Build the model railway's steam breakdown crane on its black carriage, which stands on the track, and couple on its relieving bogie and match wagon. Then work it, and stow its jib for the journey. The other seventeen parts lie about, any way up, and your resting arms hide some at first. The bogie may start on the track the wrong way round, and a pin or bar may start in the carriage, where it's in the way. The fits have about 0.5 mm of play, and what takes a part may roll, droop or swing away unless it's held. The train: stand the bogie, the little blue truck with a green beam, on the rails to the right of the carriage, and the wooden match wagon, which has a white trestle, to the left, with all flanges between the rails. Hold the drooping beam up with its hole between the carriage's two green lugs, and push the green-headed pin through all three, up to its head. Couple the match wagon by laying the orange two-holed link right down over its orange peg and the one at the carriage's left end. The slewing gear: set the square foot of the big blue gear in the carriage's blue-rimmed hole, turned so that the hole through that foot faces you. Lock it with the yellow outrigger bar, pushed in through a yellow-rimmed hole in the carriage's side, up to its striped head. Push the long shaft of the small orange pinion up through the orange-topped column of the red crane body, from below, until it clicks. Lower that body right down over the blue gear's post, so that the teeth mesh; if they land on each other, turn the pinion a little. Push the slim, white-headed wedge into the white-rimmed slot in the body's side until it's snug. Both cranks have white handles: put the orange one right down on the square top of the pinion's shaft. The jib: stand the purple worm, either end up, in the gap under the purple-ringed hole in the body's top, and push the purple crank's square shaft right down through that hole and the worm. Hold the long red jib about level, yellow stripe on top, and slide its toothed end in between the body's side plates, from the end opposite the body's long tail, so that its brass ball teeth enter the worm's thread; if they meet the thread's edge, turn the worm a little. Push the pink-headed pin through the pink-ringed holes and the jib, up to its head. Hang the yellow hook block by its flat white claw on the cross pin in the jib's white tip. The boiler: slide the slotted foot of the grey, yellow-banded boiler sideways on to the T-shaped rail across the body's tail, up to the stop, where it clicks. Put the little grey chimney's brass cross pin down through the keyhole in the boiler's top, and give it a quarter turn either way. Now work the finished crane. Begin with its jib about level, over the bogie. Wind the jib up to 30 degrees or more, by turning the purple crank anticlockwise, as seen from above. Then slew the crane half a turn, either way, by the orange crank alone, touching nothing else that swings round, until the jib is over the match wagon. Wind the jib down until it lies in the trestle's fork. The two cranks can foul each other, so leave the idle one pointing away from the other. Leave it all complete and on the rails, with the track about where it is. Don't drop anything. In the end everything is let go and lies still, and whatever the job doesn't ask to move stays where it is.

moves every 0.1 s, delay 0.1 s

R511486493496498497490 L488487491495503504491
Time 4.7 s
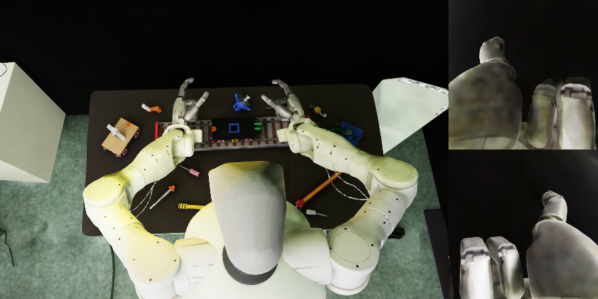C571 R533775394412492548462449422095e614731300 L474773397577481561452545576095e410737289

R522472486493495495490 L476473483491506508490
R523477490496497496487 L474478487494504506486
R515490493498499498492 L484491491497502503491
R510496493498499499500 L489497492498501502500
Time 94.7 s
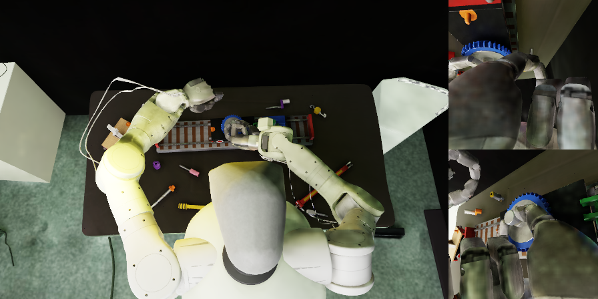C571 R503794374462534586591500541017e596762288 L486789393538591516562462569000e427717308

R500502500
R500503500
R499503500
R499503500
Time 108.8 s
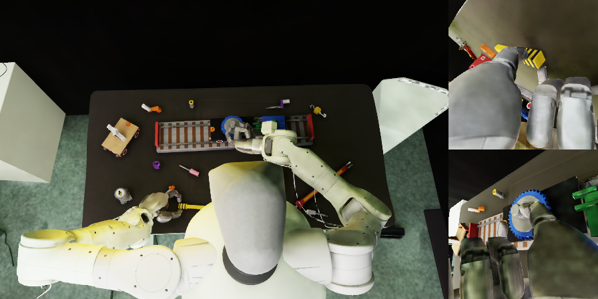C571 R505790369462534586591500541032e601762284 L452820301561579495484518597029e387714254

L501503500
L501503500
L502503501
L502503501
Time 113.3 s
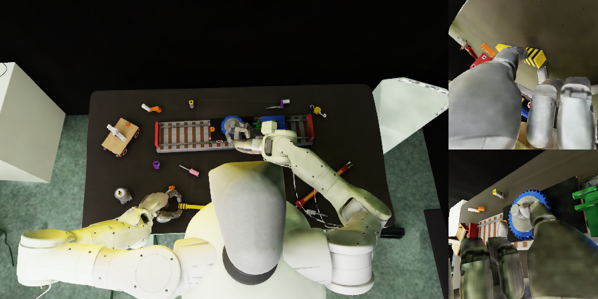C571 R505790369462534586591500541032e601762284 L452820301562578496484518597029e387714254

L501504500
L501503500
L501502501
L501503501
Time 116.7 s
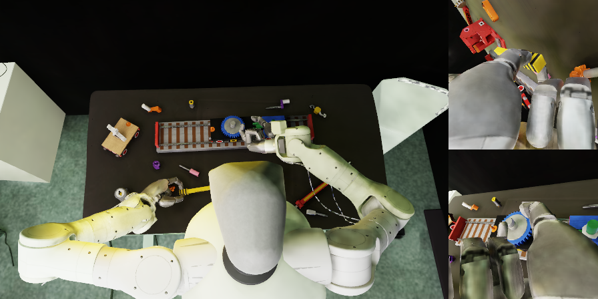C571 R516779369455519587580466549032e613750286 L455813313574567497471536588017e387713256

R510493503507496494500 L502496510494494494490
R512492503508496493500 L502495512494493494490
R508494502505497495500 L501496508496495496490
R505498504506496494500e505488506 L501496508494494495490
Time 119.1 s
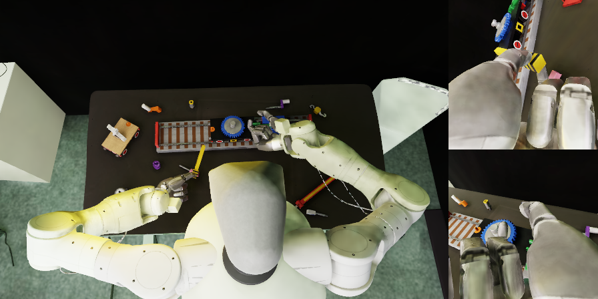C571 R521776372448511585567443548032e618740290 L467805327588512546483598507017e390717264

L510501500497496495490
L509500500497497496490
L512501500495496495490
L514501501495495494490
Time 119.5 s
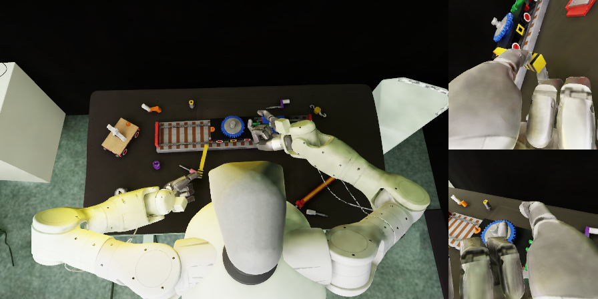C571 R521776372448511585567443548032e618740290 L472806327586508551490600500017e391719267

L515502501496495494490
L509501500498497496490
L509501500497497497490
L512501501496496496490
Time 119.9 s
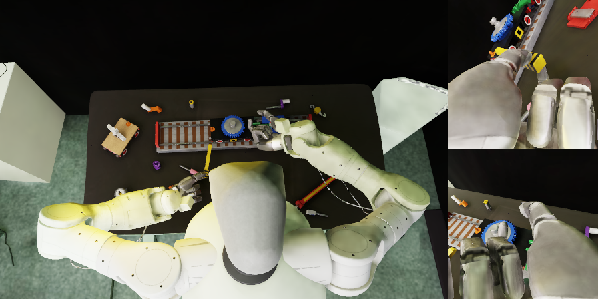C571 R521776372448511585567443548032e618739290 L477806327583505556497600494017e393722270

L514502501496496495490
L514502501497496495490
L515502501497496496490
L510501501497498497490
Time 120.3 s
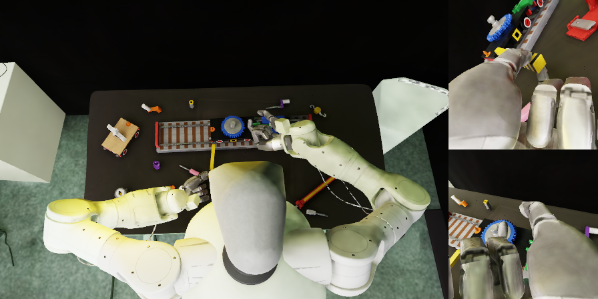C571 R521776372448511585567443548032e618739290 L483807328579503561505599489017e395725274

Re501495502 L509501501498498497490
Re501495502 L512502501497497497490
L514502501497497497490
L514502502497497496490
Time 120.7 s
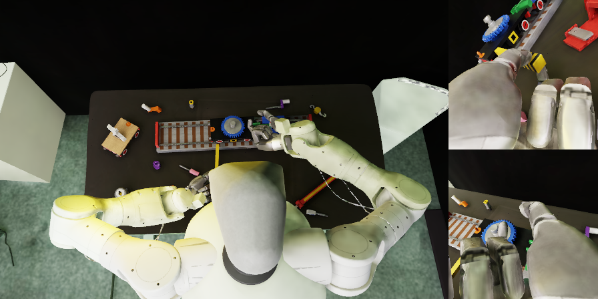C571 R521776372448510585567443548032e618738291 L487808328577502563510598485017e397727277

L514503502497496496490
L513502502497496497490
L510501501498498498490
L509502501499499499490
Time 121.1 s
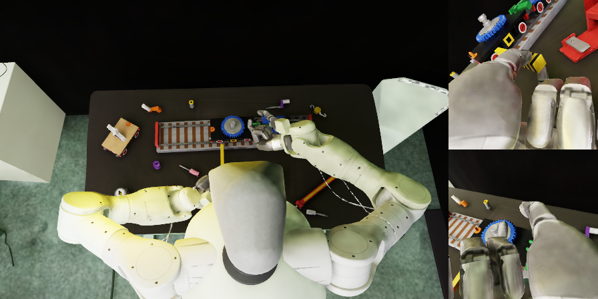C571 R521776372448511585567443548032e618738291 L493809329575501567515597482017e400731280

L509502502
L509502502499499499490
L509502501
L508501501
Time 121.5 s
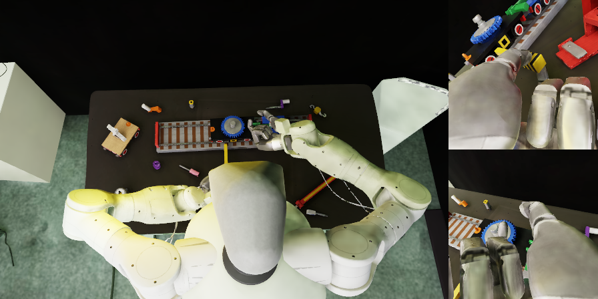C571 R521776372448511585567443548032e619738291 L496810330574501567517597481017e402733282

L507501501
L506501501
L505501501
L505501502500499499490
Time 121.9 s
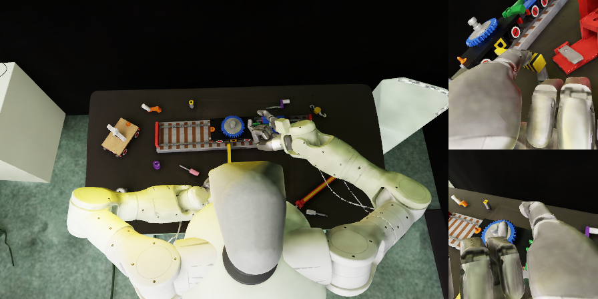C571 R521776372448511585567443548032e619738291 L499811330574501567517597481017e404734283

L504501502
L504500501
L504500501
L503500501e500505497
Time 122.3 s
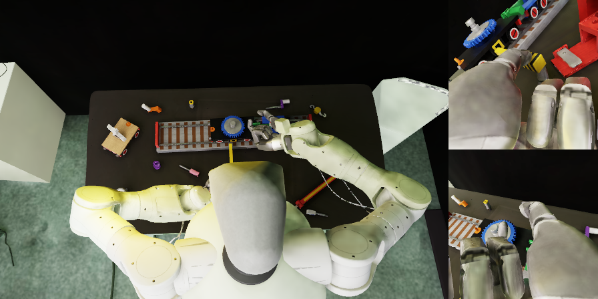C571 R521776372448511585567443548032e619738291 L501811331573500568518597481017e405736284

L503501501e500506496
L503501500
L504500500
L503501501499500500490
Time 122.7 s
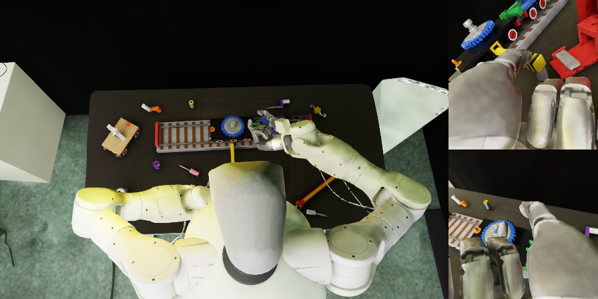C571 R521776372448511585567443548032e619738291 L502811331573500568518597481017e405737283

L503501501
L503500501
L503500501
L503501501500499499490
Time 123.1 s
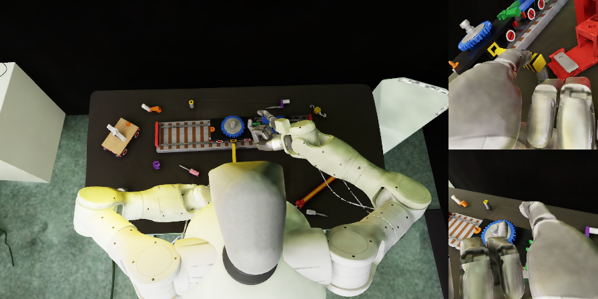C571 R521776372448511585567443548032e619738291 L504811331573501568518596480017e406738284

L502501501
hold
hold
hold
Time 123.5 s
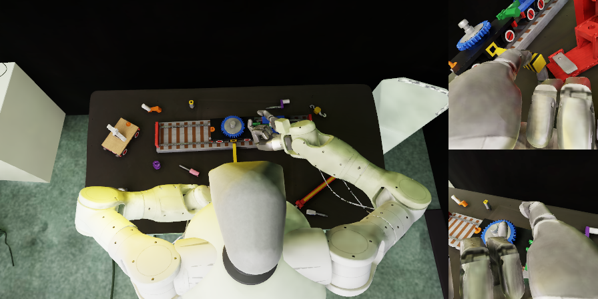C571 R521776372448511585567443548032e619738291 L504812331573500568519596480017e407738284

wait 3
L500500502501500501490
L500500503502500501490
L500500503503500501490
L500499502
L500500502
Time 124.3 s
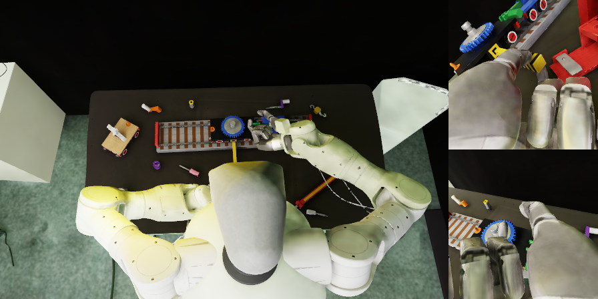C571 R521776372448511585567443548032e619738291 L504812332573499569518597483017e407738285

L500500503
L500500503
L500500503
L500500503e499504496
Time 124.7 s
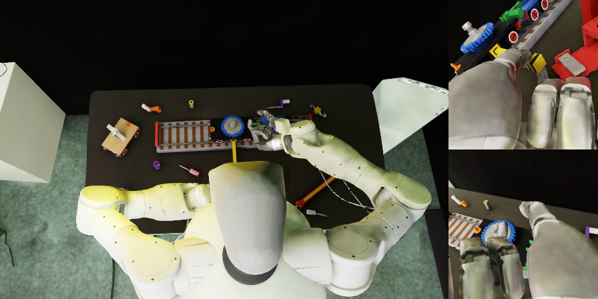C571 R521776372448511585567443548032e619738291 L504812334573499569517597483017e407739285

L500500503e499504496
L499501502
L500500502
L500500503
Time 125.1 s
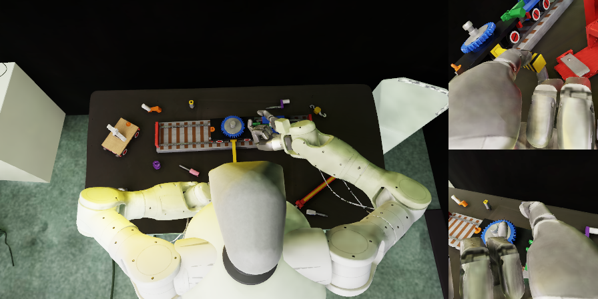C571 R521776372448511585567443548032e619738291 L504812335573499569518597483017e407739284

L500500503
L500500504
L500500504
L500500503
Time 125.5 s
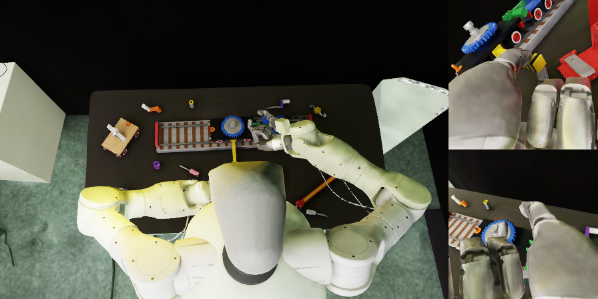C571 R521776372448511585567443548032e619738291 L503812337573499569518597483017e407739284

L500500503
L500500503
L500500503
L501500504
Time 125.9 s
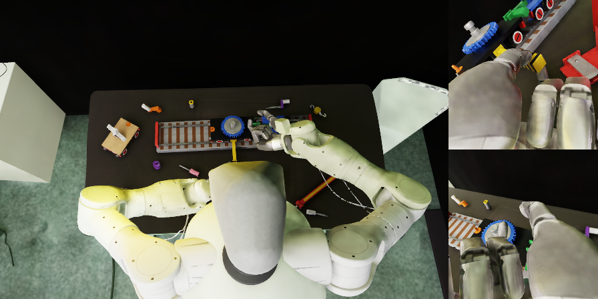C571 R521776372448511585567443548032e619738291 L503812338573499569518597483017e408739285

L501500504
hold
L500500502
L500500503
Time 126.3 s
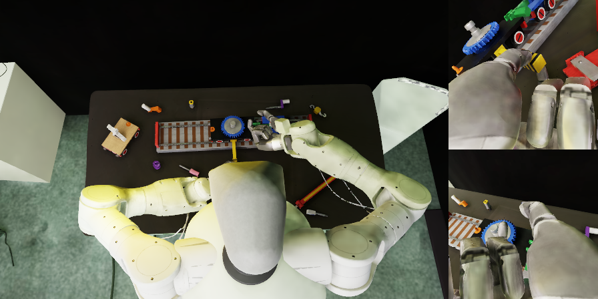C571 R521776372448511585567443548032e619738291 L503812339573499569517597483017e408739285

L500500503
L500500503
L500500503
L500500502
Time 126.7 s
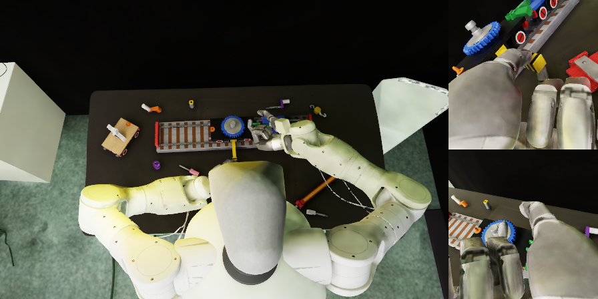C571 R521776372448511585567443548032e619738291 L503812341573499569517597483017e408739286

L500500502
L500500503
L500500504
L500500504
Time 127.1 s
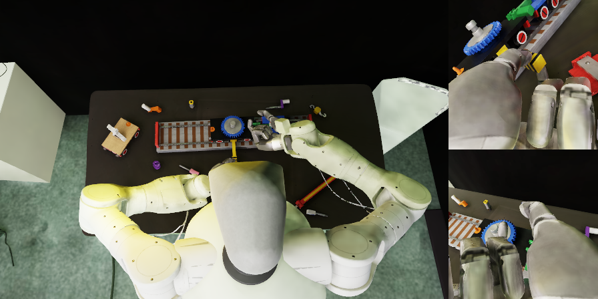C571 R521776372448511585567443548032e619738291 L503812342573499569517597483017e408739286

L500500503
hold
L501500502
L501500503
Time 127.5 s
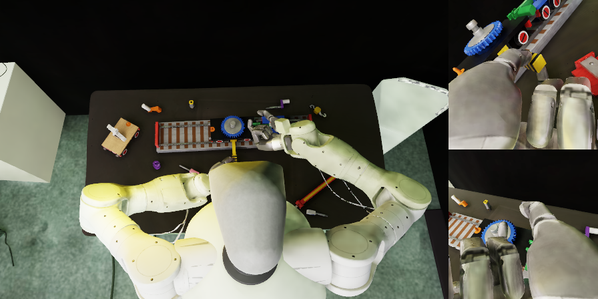C571 R521776372448511585567443548032e619738291 L503812343573499569517597483017e409739287

L500500504
L500500504
L500500503
hold
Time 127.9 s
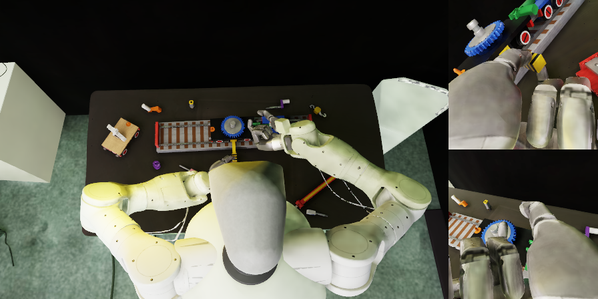C571 R521776372448511585567443548032e619738291 L503812344573499569517597483017e409739287

L500500502
L500500503
L500500504
L501500504
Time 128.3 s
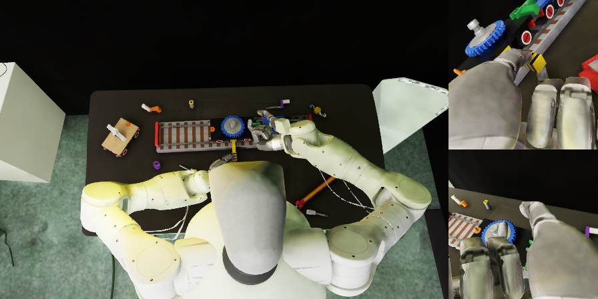C571 R521776372448511585567443548032e619738291 L503812346573499569517597483017e409738287

L501500503
hold
L500500502
L500500503
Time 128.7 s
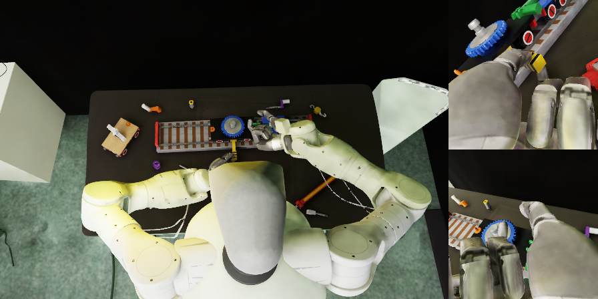C571 R521776372448511585567443548032e619738291 L503812347573499569517597483017e410738288

L500500503
L500500503
L500500504
L500500502
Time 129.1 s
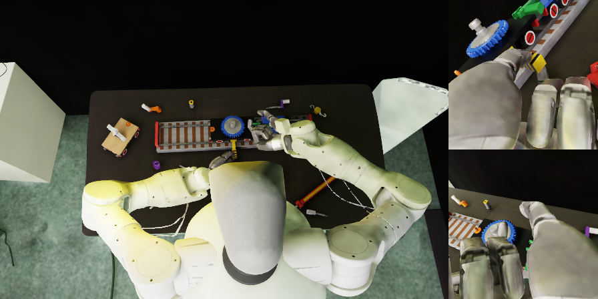C571 R521776372448511585567443548032e619738291 L503812348573499569517597483017e410738288

L500499502
L500500503
L500500504
L501500504
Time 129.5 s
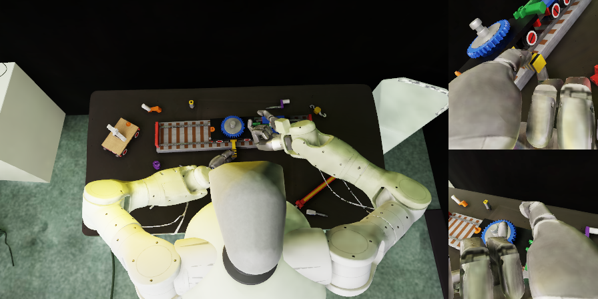C571 R521776372448511585567443548032e619738291 L503812350573499569517597483017e410738289

L500500503
hold
L500500502
L500500503
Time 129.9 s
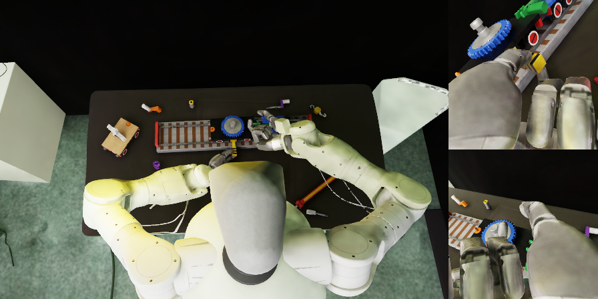C571 R521776372448511585567443548032e619738291 L503812351573499569517597483017e411738289

L500499504
L500499504
L500500504
L500500503
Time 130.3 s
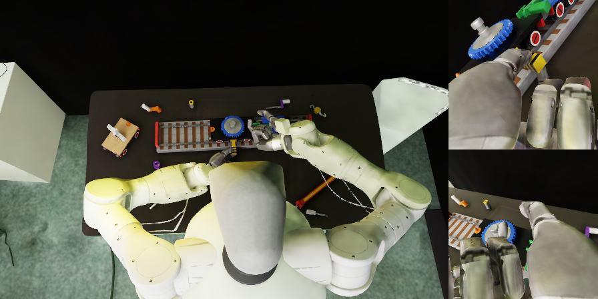C571 R521776372448511585567443548032e619738291 L503812352573499569517597483017e411738290

L500500502
L500500503
L500500504
L500500504
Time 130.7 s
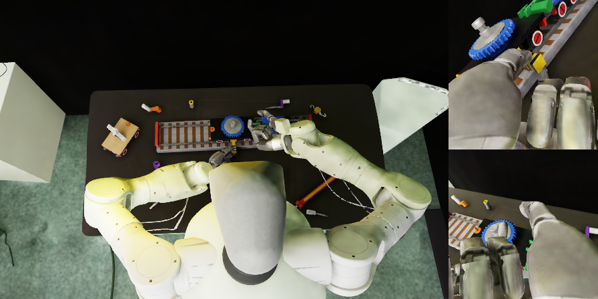C571 R521776372448511585567443548032e619738291 L503812353573499569517597483017e412738290

L500499503
L500499502
L500500503
L500500504
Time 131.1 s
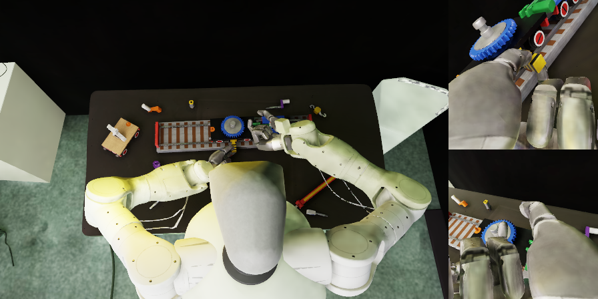C571 R521776372448511585567443548032e619738291 L502812354573499569517597483017e412738290

L500500504
L500500503
L500500502
L500499502
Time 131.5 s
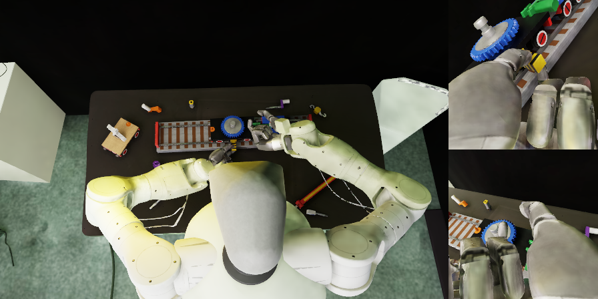C571 R521776372448511585567443548032e619738291 L502812356573499569517597483017e412738291

L500499503
L500500504
L500500504
L500500502
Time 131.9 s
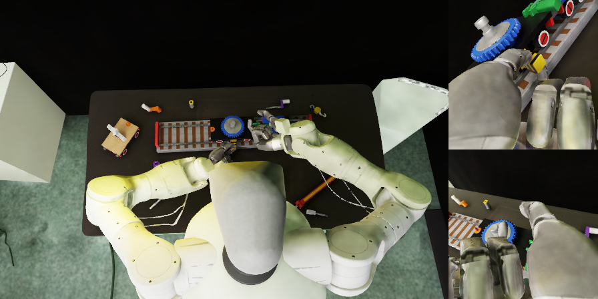C571 R521776372448511585567443548032e619738291 L502812357573499569517597483017e413738291

hold
hold
hold
L500500500500500500514
hold
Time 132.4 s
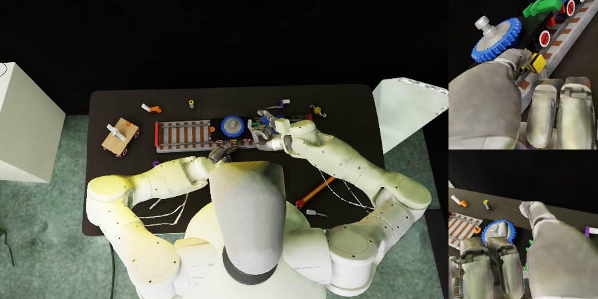C571 R521776372448511585567443548032e619738291 L502812357573499569517597483017e413738291

L500500500500500500496
L500500500500500500488
L500500500500500500495
hold
